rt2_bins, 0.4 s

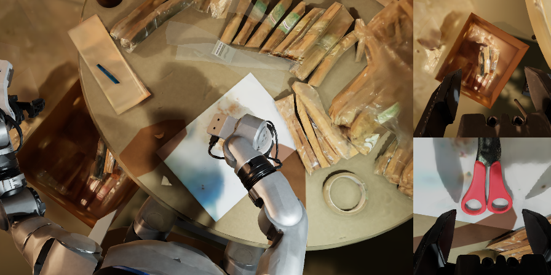R 309 -85 24, 2 -27 -96, 100 -9 5, 71. L 219 441 76, 50 16 -85, 31 -95 0, 68. Camera 148 -12 858, 17 7 -98, 36 -93 0

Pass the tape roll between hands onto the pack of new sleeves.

0 128 97 169 158 107 88 145 128 128 128 128 128 128 49
